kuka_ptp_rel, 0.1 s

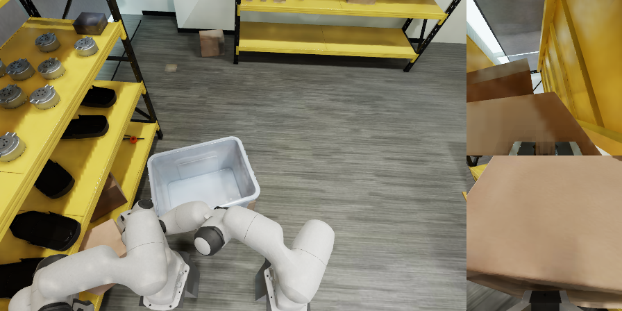R joints 62 98 31 -43 11 152 -48, 143 517 253, -39 46 -80, 69 72 8, 0. L joints 111 92 4 -75 -83 76 132, 9 751 249, 97 20 15, -11 -19 98, 14. Camera -164 -13 1559, 55 1 -84, 5 -100 2

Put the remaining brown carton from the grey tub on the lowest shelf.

R: PTP_REL {A1 0.04, A2 -0.11, A3 -0.10, A4 -0.11, A5 0.08, A6 0.07, A7 0.08}
R: GRIP(0.4)
L: PTP_REL {A1 0.06, A2 -0.01, A3 -0.04, A4 -0.04, A5 -0.08, A6 0.03, A7 0.18}
L: GRIP(15.7)
